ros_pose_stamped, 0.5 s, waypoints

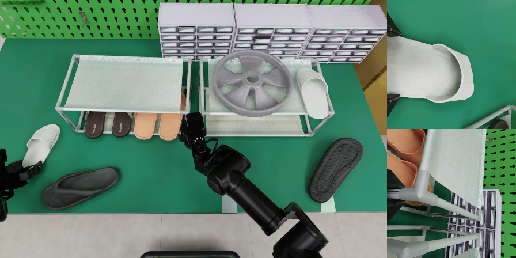R 626 25 140, 90 24 -37, 26 -96 1, 12. L 483 642 11, 74 -1 -67, -1 -100 1, 74. Camera 153 1 969, 46 0 -89, 2 -100 1
right_pose: {position: {x: 0.6259, y: 0.0246, z: 0.1401}, orientation: {x: -0.821, y: -0.112, z: -0.555, w: 0.072}}
right_gripper: {position: 0.0121}
left_pose: {position: {x: 0.4832, y: 0.6417, z: 0.0115}, orientation: {x: 0.913, y: -0.001, z: 0.407, w: 0.003}}
left_gripper: {position: 0.0744}

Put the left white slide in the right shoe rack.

right_pose: {position: {x: 0.6258, y: 0.0246, z: 0.1401}, orientation: {x: -0.821, y: -0.112, z: -0.555, w: 0.072}}
right_gripper: {position: 0.0000}
left_pose: {position: {x: 0.4533, y: 0.5866, z: 0.0791}, orientation: {x: 0.910, y: 0.072, z: 0.407, w: -0.031}}
left_gripper: {position: 0.0333}
